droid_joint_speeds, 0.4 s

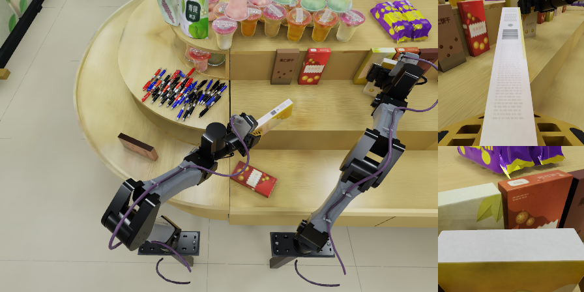R joints -34 120 102 5 -10 -2, 544 -557 273, 90 -38 -21, -39 -92 -1, 93. L joints -37 78 42 28 19 4, 311 -67 246, 57 -82 -12, -82 -57 -4, 19. Camera -162 34 944, 51 3 -86, 1 -100 -2

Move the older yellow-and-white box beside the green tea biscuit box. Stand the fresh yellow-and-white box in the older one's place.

[0.01, 0.01, 0.49, -0.47, 0.01, 0.00, 0.00, 0.01, 0.01, 0.01, -0.01, 0.03, 0.01, 1.00]
